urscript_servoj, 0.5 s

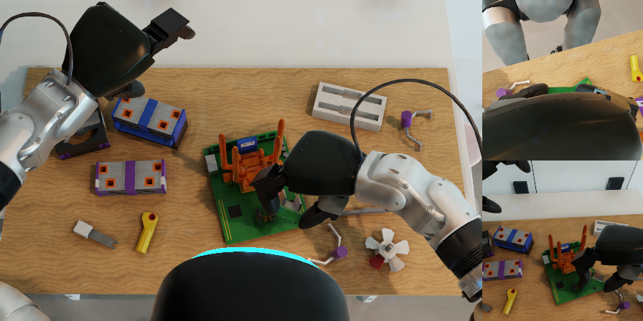R joints -36 -47 45 2 -13 -26 24, 238 -33 118, -45 29 -84, 25 95 19, 29, tips -30 66 135, -30 101 127, -56 40 57. L joints -53 69 -58 8 13 -12 21, 380 130 225, 41 -39 -82, 56 -60 57, 78, tips 11 38 133, 9 130 136, 43 42 57. Camera 0 0 859, 38 4 -92, 9 -100 -1
servoj([-0.6307, -0.8214, 0.7852, 0.0266, -0.2354, -0.4540, 0.4270]) # right
rq_move(177) # right
set_thumb([-0.030, 0.066, 0.135]) # right
set_index([-0.030, 0.101, 0.127]) # right
set_middle([-0.056, 0.040, 0.057]) # right
servoj([-0.9254, 1.1990, -1.0190, 0.1395, 0.2213, -0.2035, 0.3640]) # left
rq_move(44) # left
set_thumb([0.011, 0.038, 0.133]) # left
set_index([0.009, 0.130, 0.136]) # left
set_middle([0.043, 0.042, 0.057]) # left

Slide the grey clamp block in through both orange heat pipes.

servoj([-0.5582, -0.8279, 0.7888, -0.1078, -0.6883, -0.5237, 0.1553]) # right
rq_move(255) # right
set_index([-0.030, 0.102, 0.127]) # right
rq_move(32) # left
set_index([0.009, 0.129, 0.136]) # left
